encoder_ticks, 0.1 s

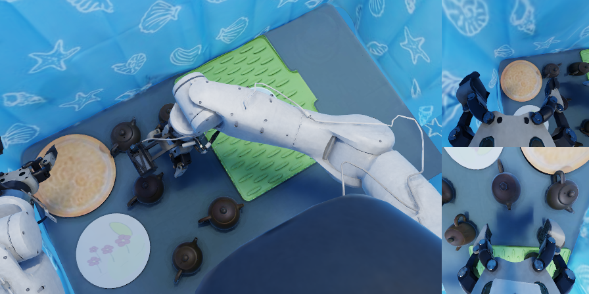R joints -29 -76 27 -68 -39 -48 65, 453 30 94, -3 46 -89, 100 6 0, 104. L joints 66 -71 -89 -103 66 -3 -67, 560 293 223, 76 -12 -64, -15 -99 0, 120. Camera 193 21 1029, 23 -13 -97, -49 -87 0
1721,1182,2360,1280,1601,1505,2790,104,2797,1237,1031,878,2798,2011,1283,120

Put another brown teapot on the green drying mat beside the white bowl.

1735,1090,2325,1351,1563,1451,2748,104,2797,1237,1031,878,2798,2011,1283,120
